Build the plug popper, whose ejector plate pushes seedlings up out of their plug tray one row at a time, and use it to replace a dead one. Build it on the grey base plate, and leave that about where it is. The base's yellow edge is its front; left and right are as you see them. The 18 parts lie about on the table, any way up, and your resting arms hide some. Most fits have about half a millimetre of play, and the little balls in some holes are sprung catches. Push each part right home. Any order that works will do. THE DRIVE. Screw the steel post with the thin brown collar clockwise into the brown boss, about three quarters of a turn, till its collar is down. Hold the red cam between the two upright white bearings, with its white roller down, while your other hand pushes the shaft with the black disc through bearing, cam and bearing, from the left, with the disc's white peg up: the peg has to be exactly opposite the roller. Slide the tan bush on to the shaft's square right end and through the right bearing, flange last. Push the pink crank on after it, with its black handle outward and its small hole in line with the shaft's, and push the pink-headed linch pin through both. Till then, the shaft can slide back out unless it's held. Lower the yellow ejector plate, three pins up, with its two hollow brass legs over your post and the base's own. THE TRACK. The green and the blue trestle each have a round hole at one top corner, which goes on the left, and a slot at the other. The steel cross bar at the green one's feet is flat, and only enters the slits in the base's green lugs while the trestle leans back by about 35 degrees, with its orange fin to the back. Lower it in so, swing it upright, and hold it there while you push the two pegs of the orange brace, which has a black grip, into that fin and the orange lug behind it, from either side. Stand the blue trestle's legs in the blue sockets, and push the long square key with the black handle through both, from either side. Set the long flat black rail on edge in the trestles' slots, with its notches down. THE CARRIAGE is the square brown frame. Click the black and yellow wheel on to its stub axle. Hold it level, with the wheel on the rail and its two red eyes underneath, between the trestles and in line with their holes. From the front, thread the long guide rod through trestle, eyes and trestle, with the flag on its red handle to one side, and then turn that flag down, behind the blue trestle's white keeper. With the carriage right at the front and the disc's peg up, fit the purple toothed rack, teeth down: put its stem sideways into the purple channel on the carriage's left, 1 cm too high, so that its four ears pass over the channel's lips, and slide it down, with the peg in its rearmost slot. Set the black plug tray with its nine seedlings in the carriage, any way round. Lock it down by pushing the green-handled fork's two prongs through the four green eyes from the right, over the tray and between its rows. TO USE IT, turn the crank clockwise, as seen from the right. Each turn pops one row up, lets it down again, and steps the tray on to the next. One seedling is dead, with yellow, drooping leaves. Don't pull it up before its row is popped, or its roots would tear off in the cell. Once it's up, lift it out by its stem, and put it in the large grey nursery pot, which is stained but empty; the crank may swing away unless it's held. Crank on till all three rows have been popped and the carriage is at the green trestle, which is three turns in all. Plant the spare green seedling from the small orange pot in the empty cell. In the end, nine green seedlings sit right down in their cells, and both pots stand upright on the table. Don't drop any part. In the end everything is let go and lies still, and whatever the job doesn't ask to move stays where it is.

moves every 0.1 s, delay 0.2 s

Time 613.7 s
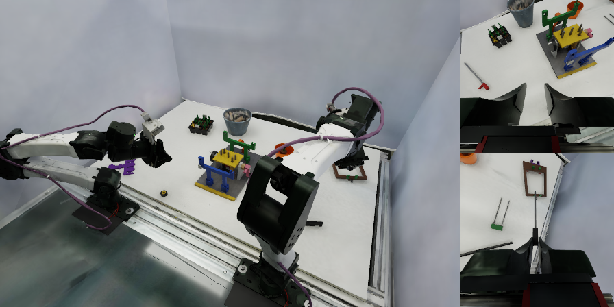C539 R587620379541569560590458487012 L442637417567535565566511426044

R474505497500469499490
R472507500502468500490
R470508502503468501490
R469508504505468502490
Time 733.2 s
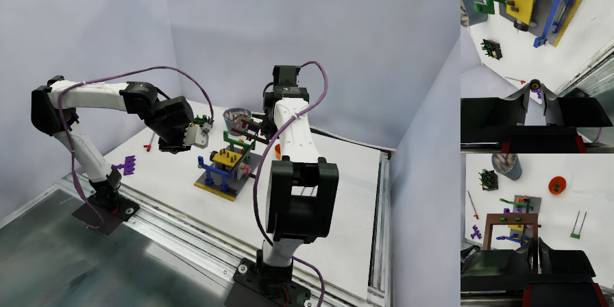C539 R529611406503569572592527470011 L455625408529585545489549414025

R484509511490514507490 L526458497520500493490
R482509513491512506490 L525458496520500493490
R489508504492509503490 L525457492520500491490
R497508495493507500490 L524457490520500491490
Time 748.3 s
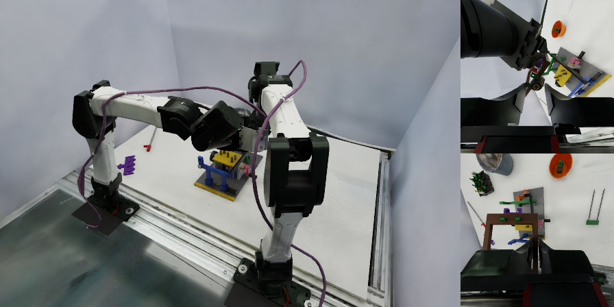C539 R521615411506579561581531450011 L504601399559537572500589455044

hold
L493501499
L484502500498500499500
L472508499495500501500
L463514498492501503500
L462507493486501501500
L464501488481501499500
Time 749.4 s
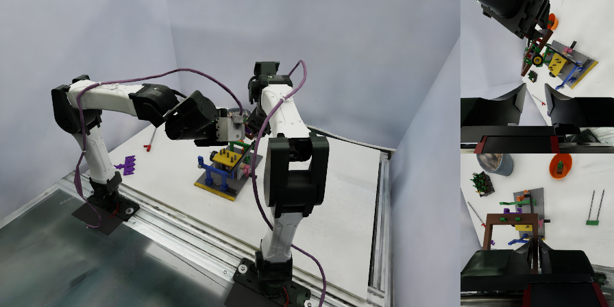C539 R521614411507579561581531450011 L489599397560547565504580439044

L465514535480482503500
L467518536482481504500
L477516525486486504500
L478516524487486504500
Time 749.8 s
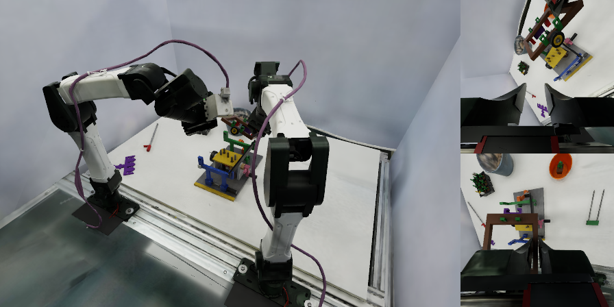C539 R521614411507579561581531450011 L479598406552558563516566426044

L478515526487486503500
L481514524489487503500
L479517527489486503500
L479519526489485504500
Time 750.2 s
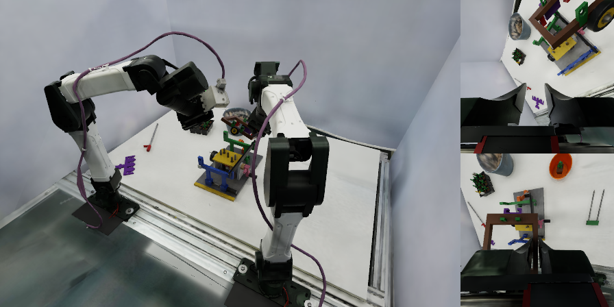C539 R521614411507579561581531450011 L472601415540566564527558423044

L481519524490487503500
L478523526489485505500
L478527525489485505500
L479528523489486506500
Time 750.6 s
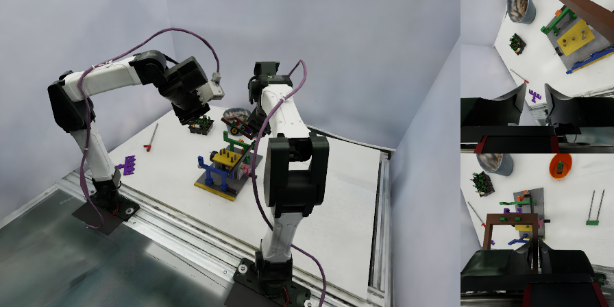C539 R521614411507579561581531450011 L466604425529572563538552424044

L476531525488485506500
L475532525487484506500
L478531521488486506500
L477532521488485506500
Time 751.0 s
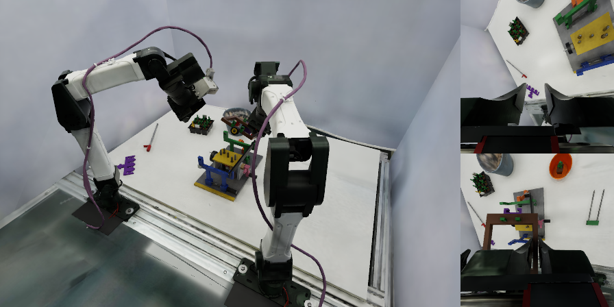C539 R521614411507579561581531450011 L459607433518577562551546427044

L476534521487485505500
L478533519488487505500
L475534521488485504500
L475534521487484503500
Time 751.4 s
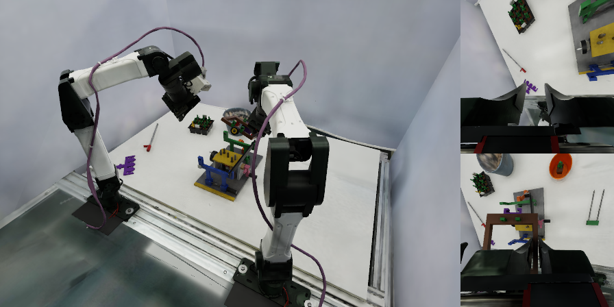C539 R521614411507579561581531450011 L451611441508581558562541434044

L478532518488486502500
L476534520488485501500
L475535519488485500500
L480532517489487499500
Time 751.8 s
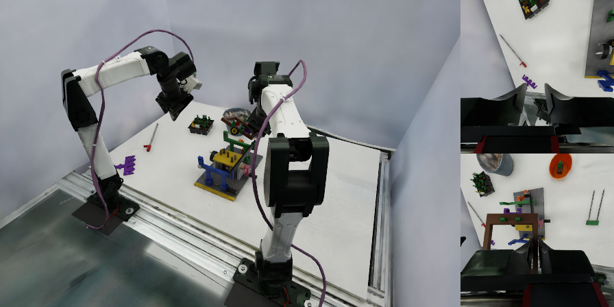C539 R521614411507579561581531450011 L442616449498585552573537442044

L477533519490485497500
L477535519489485496500
L479534516490486497500
L476535517490485496500
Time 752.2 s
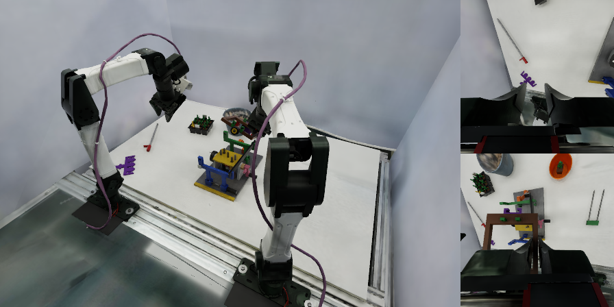C539 R521614411507579561581531450011 L434621454492589545582532452044

L476537516490485495500
L479535514490486495500
L476537515491485493500
L477539515492484491500
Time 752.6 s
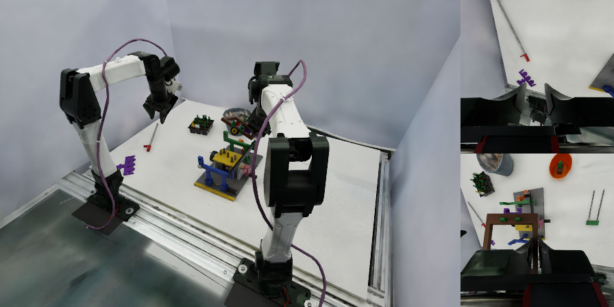C539 R521614411507579561581531450011 L424627459488592538590526465044

L480538512492486492500
L479539514494485490500
L481541516495485488500
L484539513496487488500
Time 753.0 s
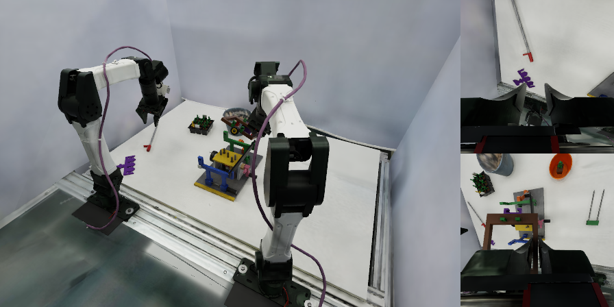C539 R521614411507579561581531450011 L416634464488594532596519481044

L482542512497486487500
L486544510498488487500
L489540507498490488500
L492537504498492490500
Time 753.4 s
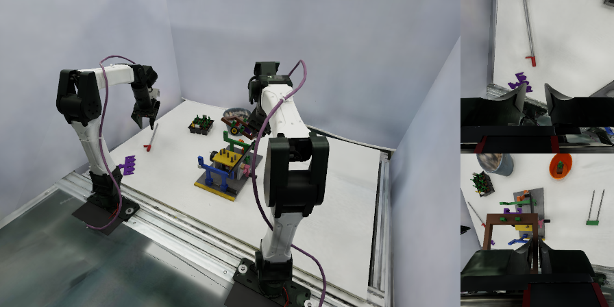C539 R521614411507579561581531450011 L408642467492595529599510496044

L497533503498495492500
L499534499498497493500
L499529498497498494500
L499527497496498496500
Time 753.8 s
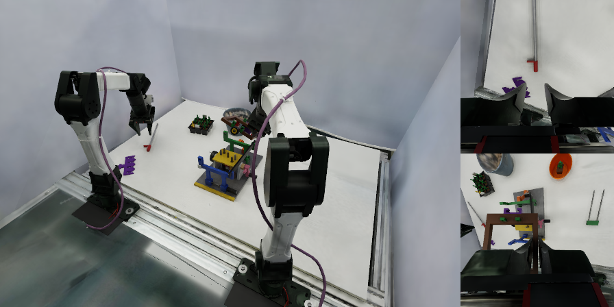C539 R521614411507579561581531450011 L404650468496596528600503505044

L500523497496499496500
L501524496495499497500
L500526493494500498500
L500526493493500498500
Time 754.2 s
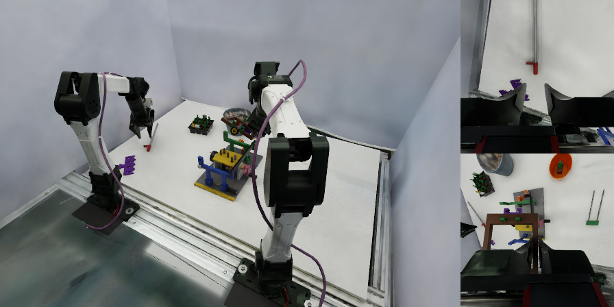C539 R521614411507579561581531450011 L404654468497596528600501507044

L499523493494500498500
L499518494495500499500
L498514495497501499500
L498512495497501499500
